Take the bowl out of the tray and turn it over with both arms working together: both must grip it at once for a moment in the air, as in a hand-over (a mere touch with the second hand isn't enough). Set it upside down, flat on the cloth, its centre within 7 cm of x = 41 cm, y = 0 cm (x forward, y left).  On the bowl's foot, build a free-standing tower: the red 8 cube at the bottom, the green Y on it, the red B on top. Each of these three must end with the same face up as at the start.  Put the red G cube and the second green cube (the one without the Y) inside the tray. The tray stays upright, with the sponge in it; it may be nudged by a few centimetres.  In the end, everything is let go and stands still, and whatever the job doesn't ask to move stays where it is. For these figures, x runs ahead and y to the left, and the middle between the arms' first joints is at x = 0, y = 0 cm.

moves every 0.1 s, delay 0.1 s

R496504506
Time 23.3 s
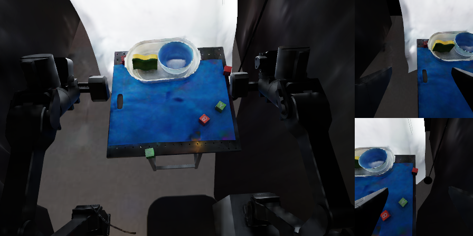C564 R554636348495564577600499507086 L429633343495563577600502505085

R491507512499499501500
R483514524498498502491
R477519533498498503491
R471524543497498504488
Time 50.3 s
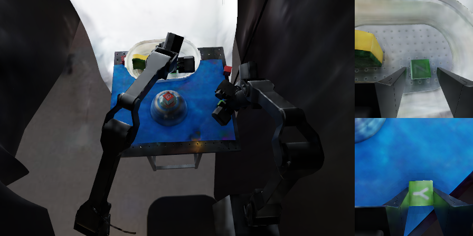C564 R538696356466590528563500577024 L491689399508581559600491499043

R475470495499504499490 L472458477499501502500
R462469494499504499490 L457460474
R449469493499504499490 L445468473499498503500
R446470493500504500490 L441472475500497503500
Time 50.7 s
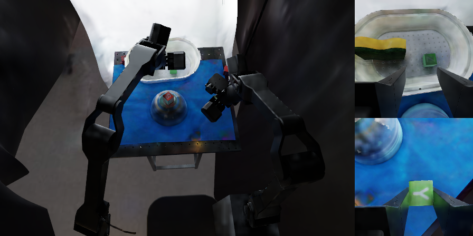C564 R527685354468590529567500574024 L479674390507581558600492498043

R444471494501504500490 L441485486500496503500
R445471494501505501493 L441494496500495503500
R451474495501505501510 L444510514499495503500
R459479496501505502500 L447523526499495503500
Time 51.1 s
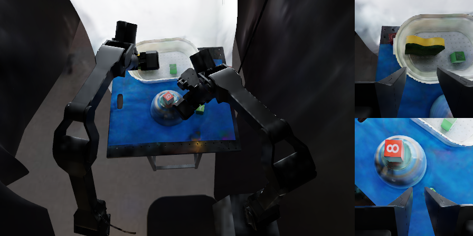C564 R503672350470590532572499569013 L453669386499581558600497505043

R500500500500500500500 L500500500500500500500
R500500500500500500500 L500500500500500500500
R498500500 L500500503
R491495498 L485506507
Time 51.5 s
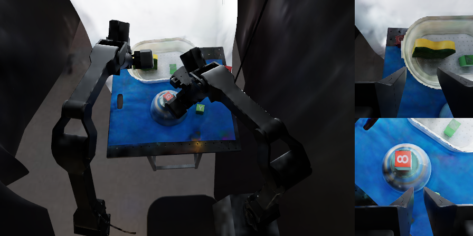C564 R499671349470590533573499568013 L448672390499582558600497506043

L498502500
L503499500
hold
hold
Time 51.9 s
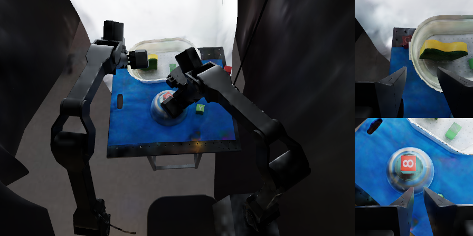C564 R499671349470590533573499568013 L448672390498582558600498506043

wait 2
R504504500499496499500 L494506505
R508507501499492497500 L487510511500499501500
R518513502498486495513 L474521521499497502500
R524517503498480495513 L466527528499496502500
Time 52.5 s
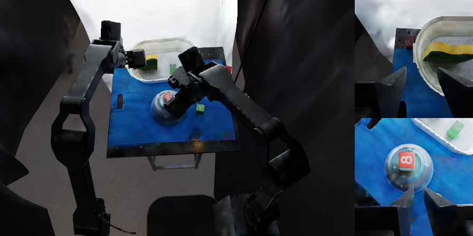C564 R502672350470591530568498574017 L444675393497582557600498508043

R532522504497474496518 L463531531500496502505
R537526505497470497512 L465532530500497502505
R535525504498473500514 L479529520500499501505
R529521504500477502507 L492526510500500501505
